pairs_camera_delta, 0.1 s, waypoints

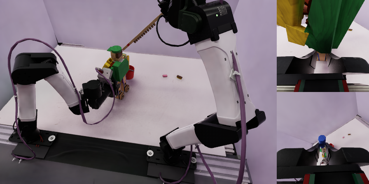R 102 -265 548, 19 -61 76, 71 62 32, 23. L -118 -42 920, 39 -64 66, 92 27 -28, 32. Camera 727, 0 -70 -71

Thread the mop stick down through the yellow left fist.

R: position x=-33 y=-19 z=+4 rotation rx=+2.3 ry=+2.4 rz=-0.6 grip=-11 | L: position x=+2 y=+3 z=+5 rotation rx=-0.2 ry=-0.7 rz=+1.2 grip=-11
